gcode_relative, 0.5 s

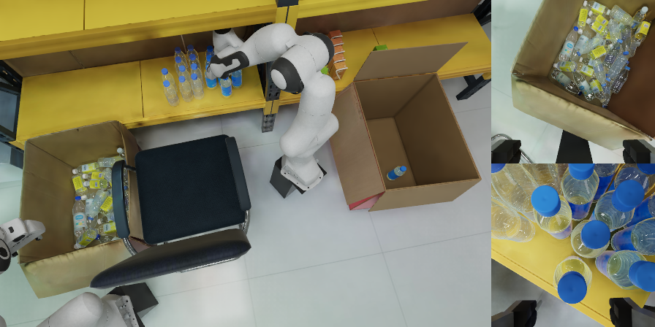R 536 -521 581, 4 0 -100, 5 -100 0, 57. L 325 534 689, -2 1 -100, -1 -100 -1, 78. Camera -223 -28 1734, 26 -22 -94, -63 -77 0

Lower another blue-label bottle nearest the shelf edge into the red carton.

T1 G91 G1 X0.0 Y0.4 Z-0.1 A0.0 B0.0 C0.0 S59.3
